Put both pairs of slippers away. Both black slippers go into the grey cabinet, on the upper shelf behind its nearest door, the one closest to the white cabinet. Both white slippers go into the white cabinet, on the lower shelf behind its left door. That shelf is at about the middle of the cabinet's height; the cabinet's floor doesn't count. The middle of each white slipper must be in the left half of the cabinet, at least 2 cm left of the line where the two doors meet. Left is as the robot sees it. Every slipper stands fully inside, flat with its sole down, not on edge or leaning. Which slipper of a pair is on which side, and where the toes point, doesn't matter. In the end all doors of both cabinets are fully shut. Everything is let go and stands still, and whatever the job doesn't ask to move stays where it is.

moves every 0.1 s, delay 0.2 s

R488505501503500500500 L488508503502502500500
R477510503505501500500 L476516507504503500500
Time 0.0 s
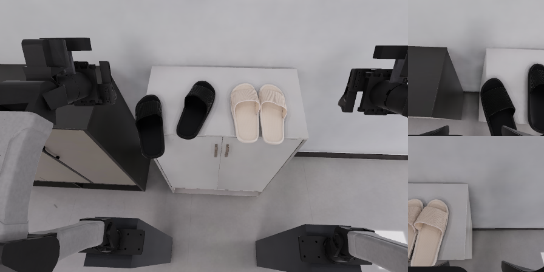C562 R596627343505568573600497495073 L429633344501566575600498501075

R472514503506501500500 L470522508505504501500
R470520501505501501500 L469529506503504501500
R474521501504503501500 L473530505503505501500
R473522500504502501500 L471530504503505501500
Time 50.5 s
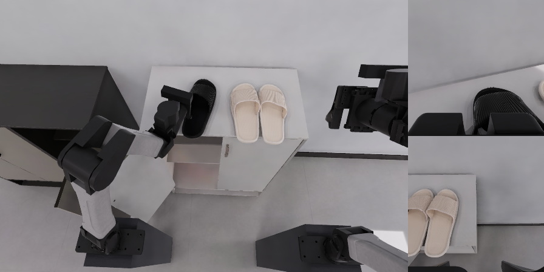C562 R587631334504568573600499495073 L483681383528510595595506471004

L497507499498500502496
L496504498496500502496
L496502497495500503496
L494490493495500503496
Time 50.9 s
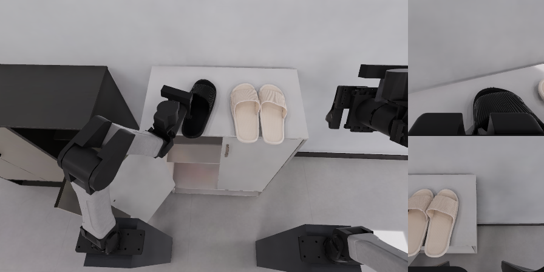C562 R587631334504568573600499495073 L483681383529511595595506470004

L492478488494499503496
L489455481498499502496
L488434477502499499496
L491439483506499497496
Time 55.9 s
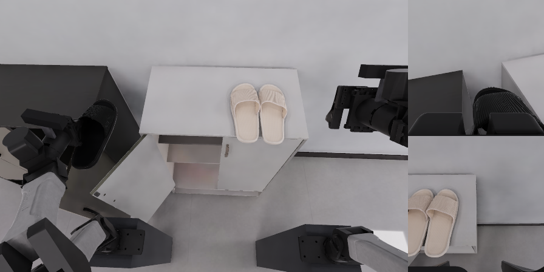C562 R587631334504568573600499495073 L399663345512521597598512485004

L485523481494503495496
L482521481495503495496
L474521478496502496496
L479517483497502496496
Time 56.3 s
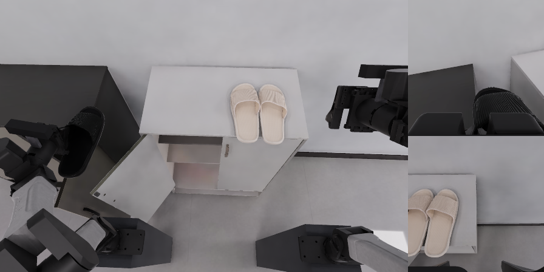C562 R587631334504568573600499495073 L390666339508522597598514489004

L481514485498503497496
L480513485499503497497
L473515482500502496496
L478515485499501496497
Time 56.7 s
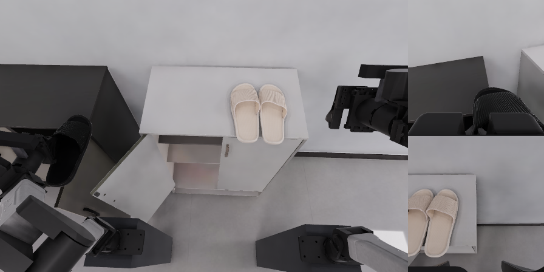C562 R587631334504568573600499495073 L379669333504523597599514493004

L480516487500502496496
L479516488501502497496
L472518486501501497496
L475515487
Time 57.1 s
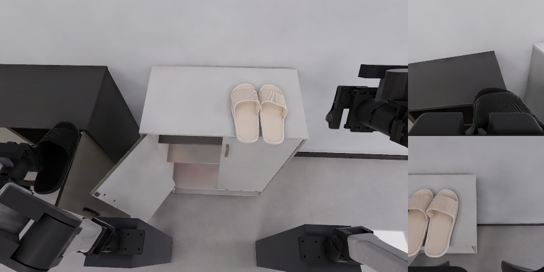C562 R587631334504568573600499495073 L369672328499522597599515497004

L475516491502500499497
L474519494503501500496
L469525494503499500496
L475522495
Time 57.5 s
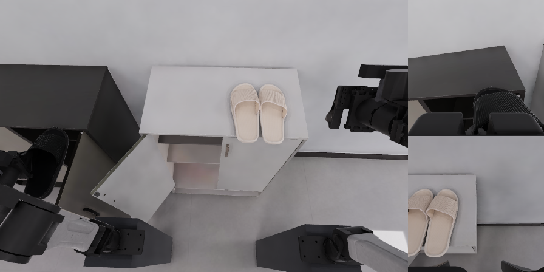C562 R587631334504568573600499495073 L359676323495522597599515502004

L476522501502500500497
L476524507503500501496
L479524507
L481529513503500497496
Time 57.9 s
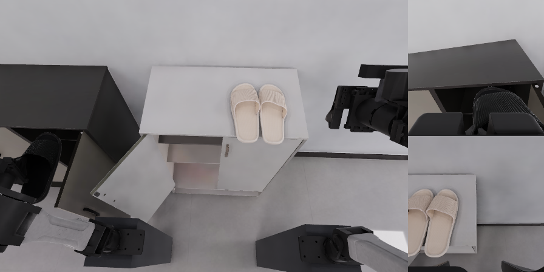C562 R587631334504568573600499495073 L349683322491521597598516505004

L481529518503499497497
L477530526504498498496
L480532531505498498496
L486524526504498498497
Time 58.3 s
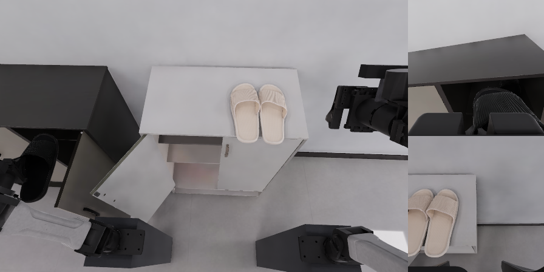C562 R587631334504568573600499495073 L342691326489518598598517508004

L486523527505498498497
L485522528505497499497
L485525529505498498497
L490531530505498496496
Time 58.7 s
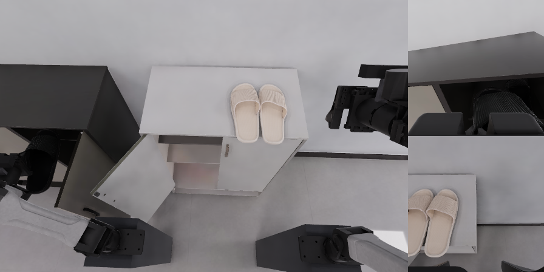C562 R587631334504568573600499495073 L337698335488513598598518510004

L491533531506498496497
L490536533506497496496
L495529524504498496496
L496529524504498496497
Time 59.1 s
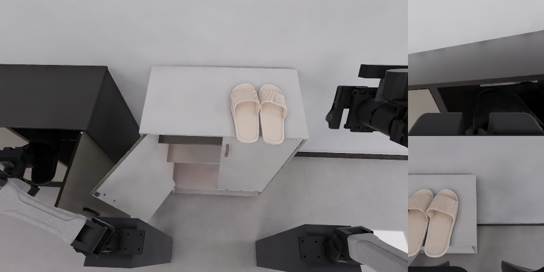C562 R587631334504568573600499495073 L332705346486507599598518512004

L496530525505498496497
L494537531505498496496
L499537524503499494496
L502539524502500494497
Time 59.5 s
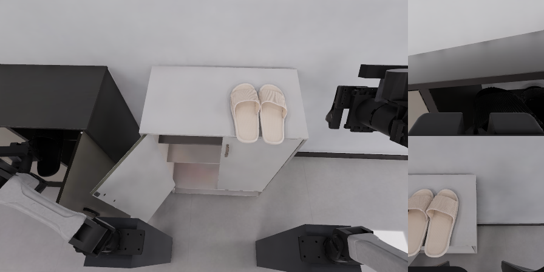C562 R587631334504568573600499495073 L329711355485501599597519514004

L501538526502500496496
L499540531502500497497
L503538525501500496496
L506539526499501494497
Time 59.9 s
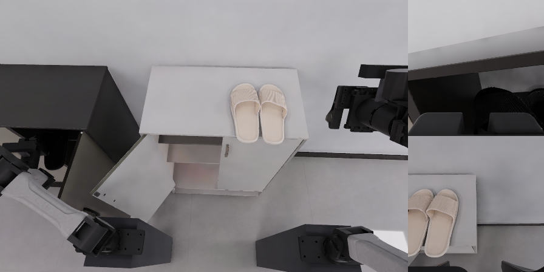C562 R587631334504568573600499495073 L328718365486496599597519515004

L506540528497501494497
L503542533497502494497
L506542527495502493496
L508547527491503491497
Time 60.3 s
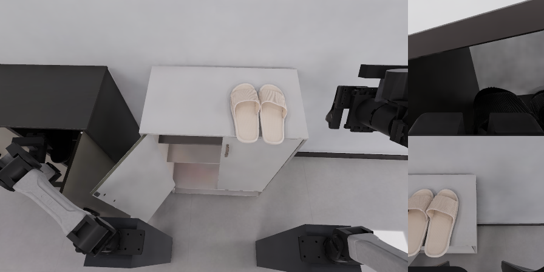C562 R587631334504568573600499495073 L327723375488492599597521513004

L508550528488503490497
L506550532487503492497
L507547525488503492497
L510546521487503493496
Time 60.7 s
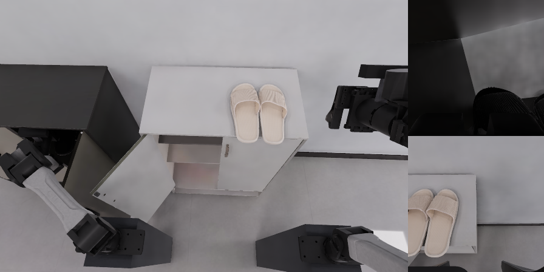C562 R587631334504568573600499495073 L327727387492493599597521509004

L510545516486503493497
L508543514486503493496
L509540512487503494497
L510538510489503494497
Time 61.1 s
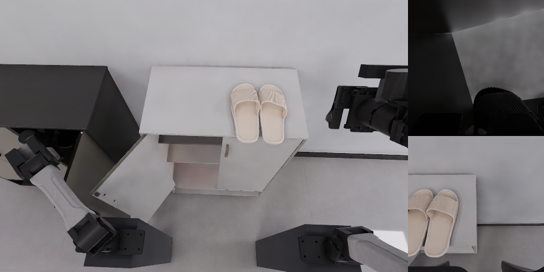C562 R587631334504568573600499495073 L328729395496498600598522504004

L500500500500500500497
L500500500
L503499498
L502500500
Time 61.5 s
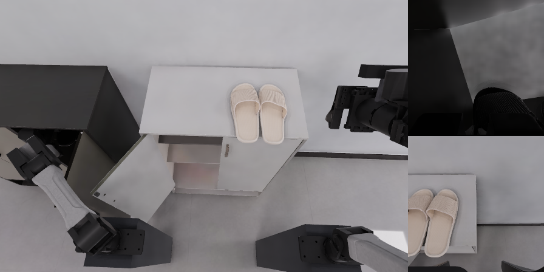C562 R587631334504568573600499495073 L327730397496500600597522504004

L502501499
L502502499
L502503499
L502503499
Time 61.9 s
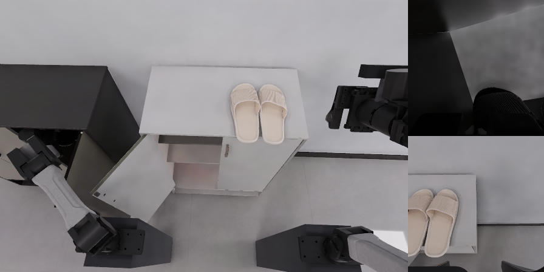C562 R587631334504568573600499495073 L327729397496498600597524504004

L502503499
L501502500
hold
hold
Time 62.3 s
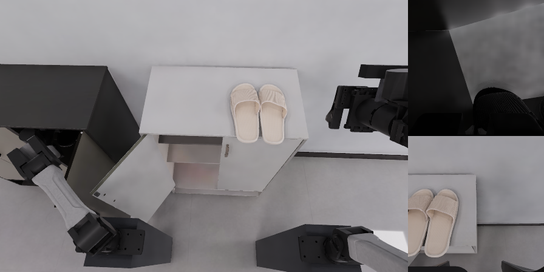C562 R587631334504568573600499495073 L327730397496499600597523504004

hold
L501503502497501499497
L503507503496501498497
L505511505494502497497
L506513506494503498497
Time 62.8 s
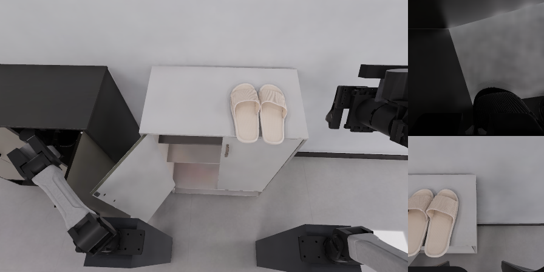C562 R587631334504568573600499495073 L327731397496500600598522504004

L506512509494503499497
L505511511495503500497
L504510511495503500497
L504513509495502500497
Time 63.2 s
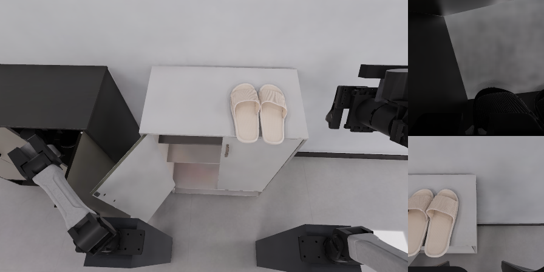C562 R587631334504568573600499495073 L329734397497506600598518502004

L505514510496502500497
L506514511496503500497
L507514512497503500497
L508515512497503500497
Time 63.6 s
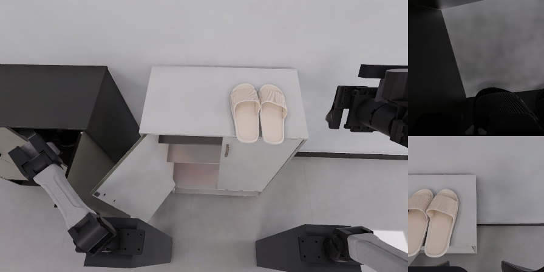C562 R587631334504568573600499495073 L329736398498510600599516501004

L508514509497503501497
L500500500500500500497
L500500500500500500497
L501503498
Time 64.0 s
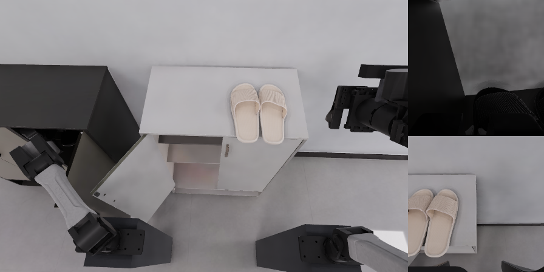C562 R587631334504568573600499495073 L329737399498512599599514500004

L501502498
hold
hold
hold
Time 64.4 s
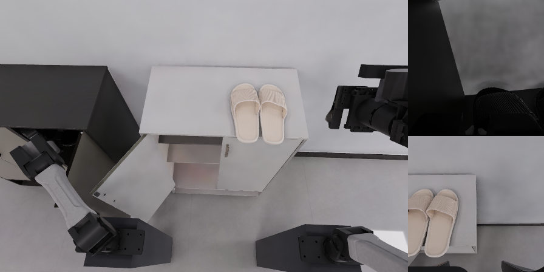C562 R587631334504568573600499495073 L330737399498512599599514500004

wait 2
L500502500
L501505499
L502507499
L502509501500502503497
L503510503500504505497
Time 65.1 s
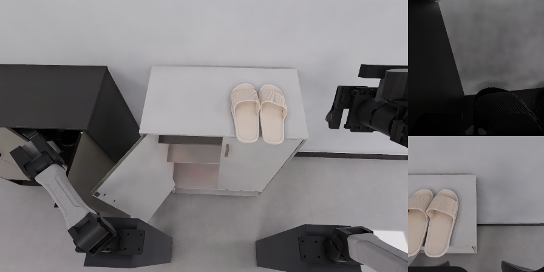C562 R587631334504568573600499495073 L330737399498512599599515500004

L504511504499504505497
L506513504499504504497
L507515503499503502497
L507515503499503501497
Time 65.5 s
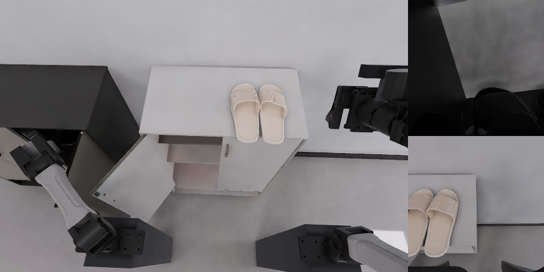C562 R587631334504568573600499495073 L329736400499511599598518500004

L507515503498503501497
L507516503498503500497
L507516502498503500497
L507516502498503500497
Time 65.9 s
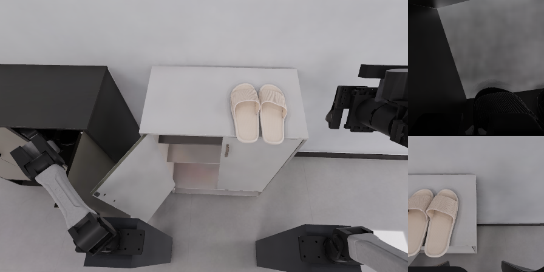C562 R587631334504568573600499495073 L329736400499510599598518499004

L508516500498502500497
L508517499497502499497
L507516497497501498497
L504513496498500498497
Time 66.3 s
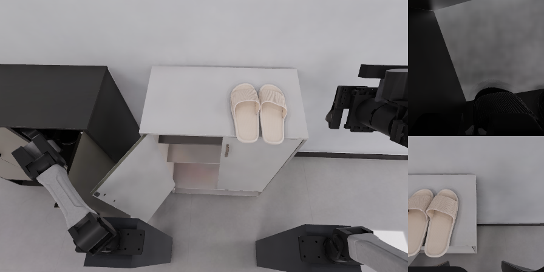C562 R587631334504568573600499495073 L329736401500510600598521498003

L500507496
L498501498
L498499498
L498499498
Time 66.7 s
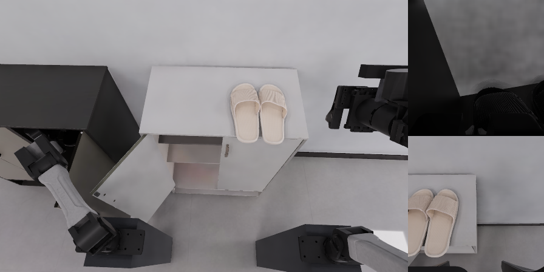C562 R587631334504568573600499495073 L331740401502512599598519496003

L498499498
L498499499
hold
hold
L499500499
L499500499500499500520
L500500499500499500520
L500499500500499500518
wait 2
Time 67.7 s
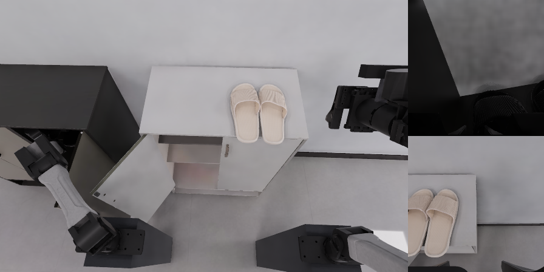C562 R587631334504568573600499495073 L331740401502511599598520496024

hold
hold
L500498496500500500500
L500496492501501501500
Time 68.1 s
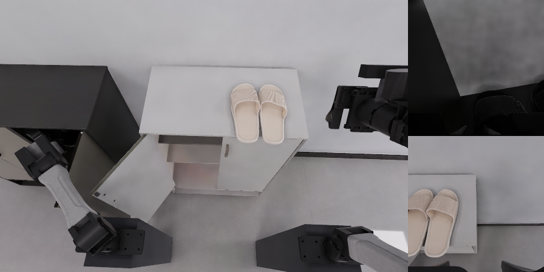C562 R587631334504568573600499495073 L331740401501511599598520496023

L501493487
L499484485503501503500
L499477479504502505500
L500473475506502506500
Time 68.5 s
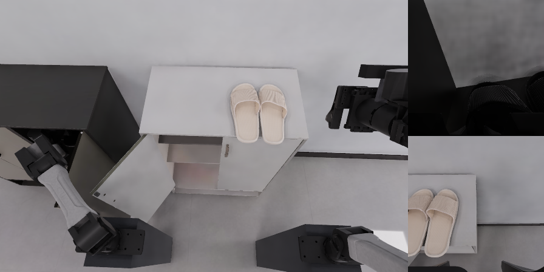C562 R587631334504568573600499495073 L333744396501514599598517497023

L501472469507503506500
L501471465508503505500
L498473477508503505500
L497473477507502504500
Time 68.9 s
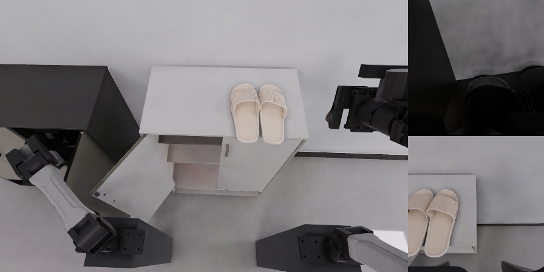C562 R587631334504568573600499495073 L335743386500514599599516497023

L499474474506502503500
L502477471505502501500
L500474467503500501500
L499470465502498500500
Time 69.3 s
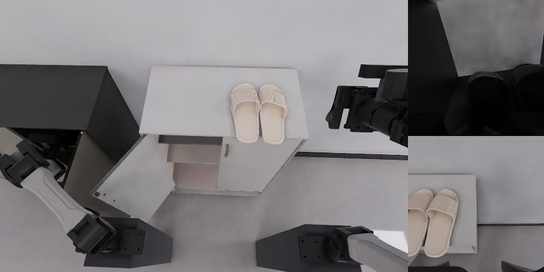C562 R587631334504568573600499495073 L336741375500511599599515498023

L500466464500498500500
L497468478
L500470479498499501489
L507474476494498498489
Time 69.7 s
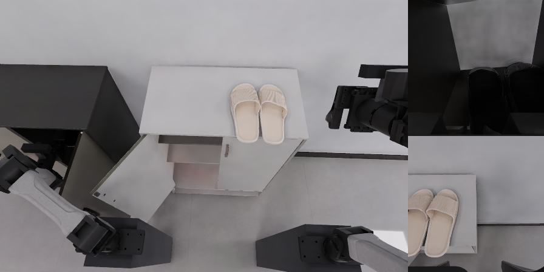C562 R587631334504568573600499495073 L338736362496513599600509502023

L514477468490497495500
L506483475492497497500
L509478468488495495493
L516474458483492491495
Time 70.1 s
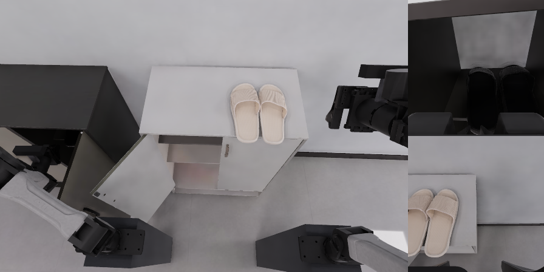C562 R587631334504568573600499495073 L342728353494519598600506505013

L527466448479491488495
L525460446478490489500
L520455453479489492500
L521455457480488492500
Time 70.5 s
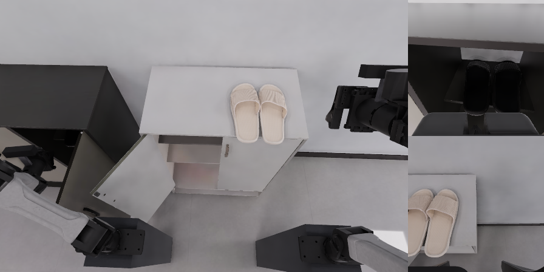C562 R587631334504568573600499495073 L348716340489533594599499512000

L518476470484492493500
L514495479489495493500
L512516485491498491500
L511521488493499491500
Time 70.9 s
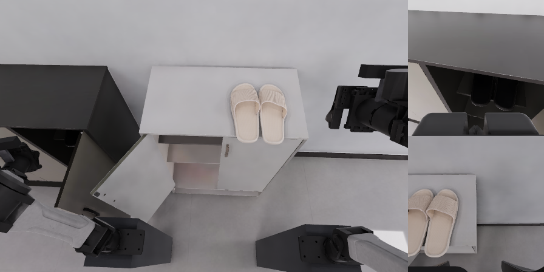C562 R587631334504568573600499495073 L350696330479544587597503522000

L507515492495500494500
L504511494496500497500
L503510495497500497500
L502509496497500498500
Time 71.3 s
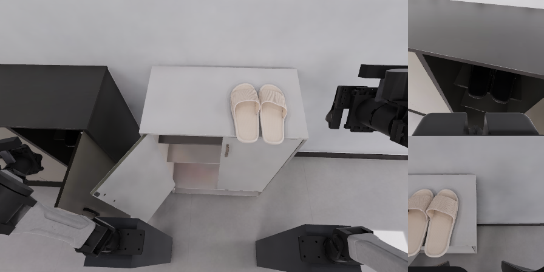C562 R587631334504568573600499495073 L353698327480549585597498523000

L502508497
L501506497
L500504498
hold
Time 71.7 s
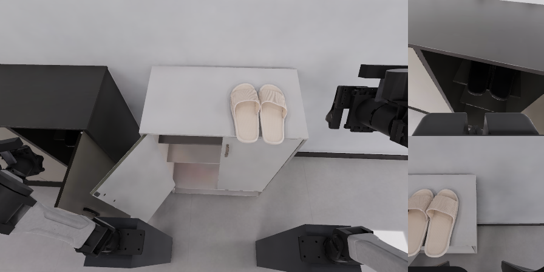C562 R587631334504568573600499495073 L354699326481551584597497524000

hold
L499499502
L499498502
L499498502
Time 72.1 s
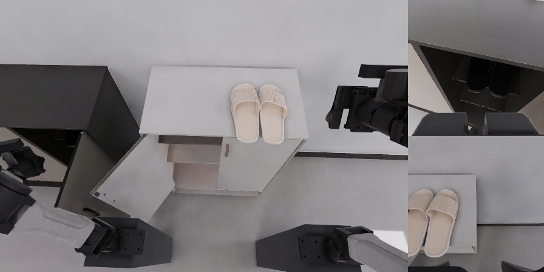C562 R587631334504568573600499495073 L354700326481552583597497524000

L499498502
L499498502
L499498502
L499498501
L499498501
L511494495498497498500
L525491489495494495500
L537487482492490493500
L536487484493491493500
L537488484492491493500
L538491481491489492500
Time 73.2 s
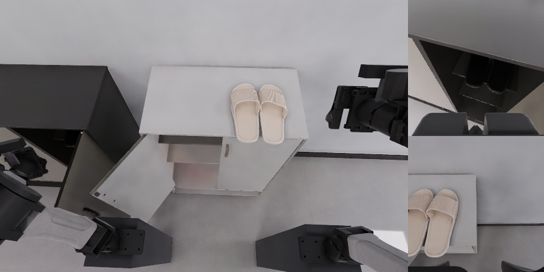C562 R587631334504568573600499495073 L360697323478556580596496529000

L546491479490488491500
L537494482492490492500
L537496481492489492500
L540499478492488492500
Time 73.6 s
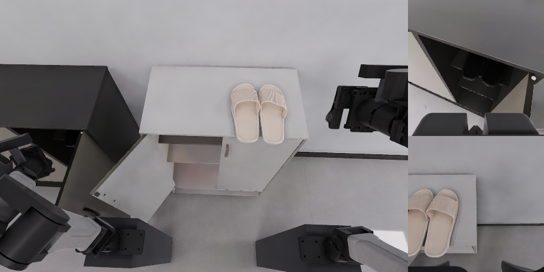C562 R587631334504568573600499495073 L370690319474561574593496536000

L547498476491488493500
L548504474492487495500
L545513472492486497500
L536520473492487496500
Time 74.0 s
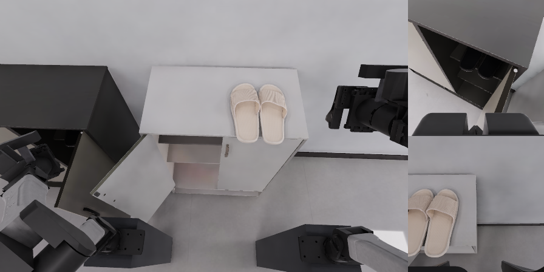C562 R587631334504568573600499495073 L381686315469566569590497544000

L521533474492488495500
L507540477494488496500
L502535483496491497500
L495523491499495499500
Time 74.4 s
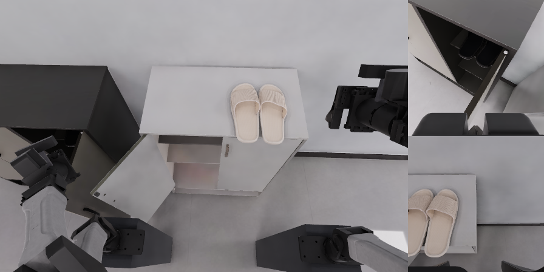C562 R587631334504568573600499495073 L392690309464570562586499551000

L483508500502499502500
L475502505505500504500
L475502505505503504500
L470498509506504505500
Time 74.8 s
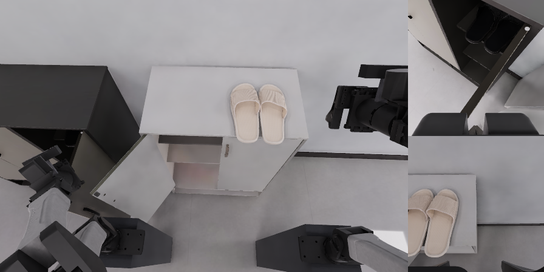C562 R587631334504568573600499495073 L392698304463575555582499557000

L462494512507505507500
L454490518508505508500
L447485522510505510500
L449484523510504511500
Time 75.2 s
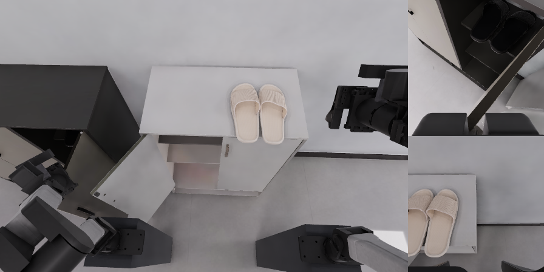C562 R587631334504568573600499495073 L384703303465576555582497557000

L450483527510504511500
L450483530510504510500
L450484531510504510500
L451483535511506510500
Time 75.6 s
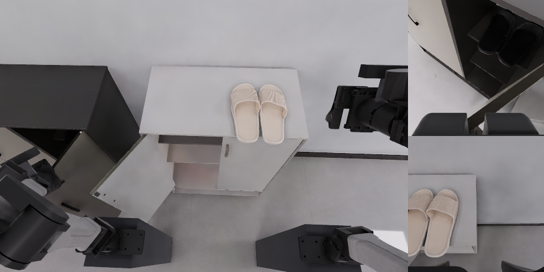C562 R587631334504568573600499495073 L371703308463573558582496557000

L454483539512508511500
L457483540512509511500
L460482543513512511500
L464482546514513511500
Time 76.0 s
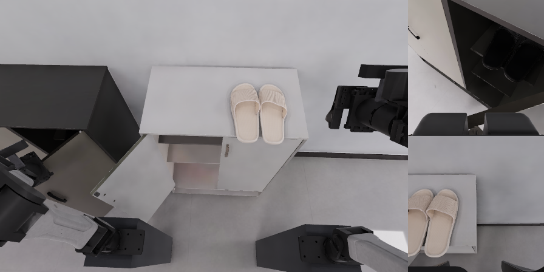C562 R587631334504568573600499495073 L359704316463568563584496554000

L466482546514514511500
L469482549515514511500
L471483550514515511500
L476483547513513510500
